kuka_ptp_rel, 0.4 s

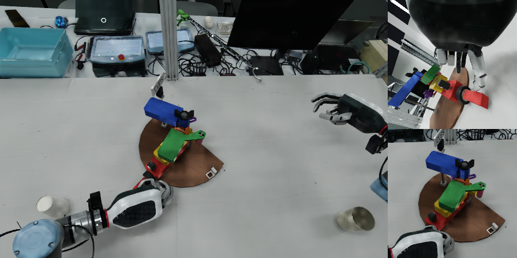R joints 64 -95 100 -180 -90 -25, 616 -550 230, 16 99 5, 95 -14 -29, 76, tips -28 93 199, -27 182 198, -52 159 185, -19 106 114, -62 116 85. L joints -14 -109 -111 13 83 180, 389 62 60, 27 -18 -95, -5 98 -20, 97, tips -65 -78 185, -61 -190 188, -84 -159 173, -37 -102 119, -79 -117 77. Camera 186 -29 844, 50 -7 -86, -6 -100 5

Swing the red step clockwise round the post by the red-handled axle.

R: GRIP(82.4)
L: PTP_REL {A1 -3.88, A2 1.97, A3 0.77, A4 -3.56, A5 6.86, A6 -0.77}
L: GRIP(104.8)
